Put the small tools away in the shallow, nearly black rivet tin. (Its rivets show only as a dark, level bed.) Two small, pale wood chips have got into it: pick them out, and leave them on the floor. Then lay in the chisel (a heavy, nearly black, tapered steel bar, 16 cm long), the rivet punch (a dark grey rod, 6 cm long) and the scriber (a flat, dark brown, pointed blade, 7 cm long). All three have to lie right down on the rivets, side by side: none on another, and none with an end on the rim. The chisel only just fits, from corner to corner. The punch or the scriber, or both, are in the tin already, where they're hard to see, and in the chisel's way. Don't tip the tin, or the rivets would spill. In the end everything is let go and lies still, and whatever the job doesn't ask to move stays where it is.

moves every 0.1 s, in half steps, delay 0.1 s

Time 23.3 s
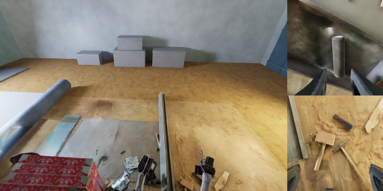C532 R627802417512589543596501471090 L518897448497600500595503530030

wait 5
L501498502
hold
hold
L501496504
L501498504
hold
hold
hold
L500510500500498500500
L502518499
L502522499498496501500
L498528494
L497534491494496502500
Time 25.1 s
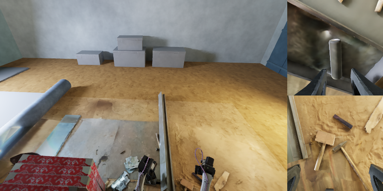C532 R627802417512589543596501471090 L518897449498600502595501530030

L497536491494498502500
L497532491
L497530491
L494530489
L494528489494498502500
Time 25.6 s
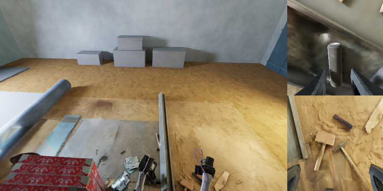C532 R627802417512589543596501471090 L519900450498600502595501531030

L494524487494498502500
L493520485494498502500
L493518485494498502500
L492518484492498503491
L493518485492498503491
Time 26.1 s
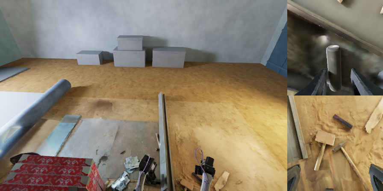C532 R627802417512589543596501471090 L519901450498600502595501531029

L494514487494498502482
L497508492496498501485
L501504496498498501488
L501504496498500501492
L499502496498500501492
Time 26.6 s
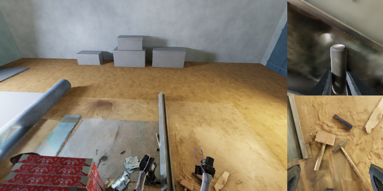C532 R627802417512589543596501471090 L518903449497600500595503531017

L499502496498500501492
L499502496
L499502496
L499502496
L499502496
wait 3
L499492498499494498490
L499480498501486497490
L504476499504472494490
L509472501508460491490
